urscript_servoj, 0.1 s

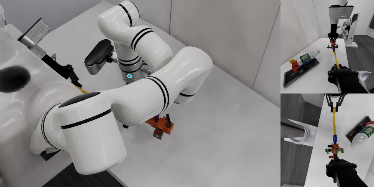R joints 76 106 -127 -84 -118 -102 155, 298 -49 154, 10 -10 -99, 96 28 7, 8. L joints 6 -72 124 87 46 49 -65, 236 166 127, 28 -80 -54, -96 -28 -7, 10. Camera -194 -531 1012, 47 46 -75, 70 -71 0
servoj([1.3256, 1.8423, -2.2173, -1.4706, -2.0586, -1.7828, 2.7104]) # right
rq_move(222) # right
servoj([0.0975, -1.2579, 2.1565, 1.5252, 0.8081, 0.8568, -1.1380]) # left
rq_move(214) # left

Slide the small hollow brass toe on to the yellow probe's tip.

rq_move(255) # right
servoj([0.0898, -1.2615, 2.1675, 1.5458, 0.8184, 0.8337, -1.1555]) # left
rq_move(255) # left
